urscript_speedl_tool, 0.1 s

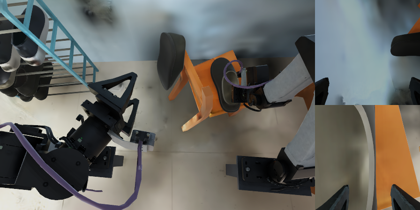R 287 751 282, 1 90 43, 100 -2 0, 46. L -78 335 132, 55 21 81, -13 98 -17, 89. Camera 1079, -8 95 30, 100 8 0

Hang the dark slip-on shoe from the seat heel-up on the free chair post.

speedl(in_tool([0.008, 0.002, 0.048, 0.00, 0.03, 0.02]), a=5) # right
rq_move(124) # right
speedl(in_tool([0.000, 0.000, 0.000, 0.00, 0.00, 0.00]), a=5) # left
rq_move(1) # left
